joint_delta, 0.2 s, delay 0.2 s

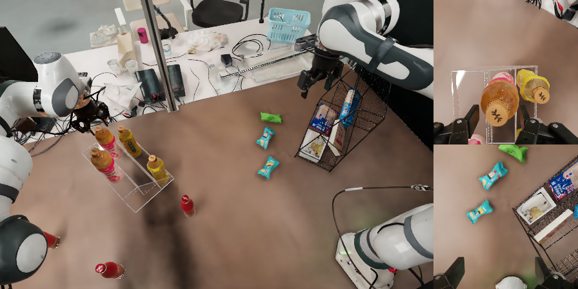R joints 8 -2 1 -93 -1 83 4, 497 -456 450, -16 -3 -99, 5 -100 2, 88. L joints -12 37 -8 -64 7 103 -47, 723 331 289, 5 1 -100, 48 -88 1, 56. Camera 52 55 1047, 50 -17 -85, -31 -95 0

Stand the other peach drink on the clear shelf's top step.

L496492506469511527495460
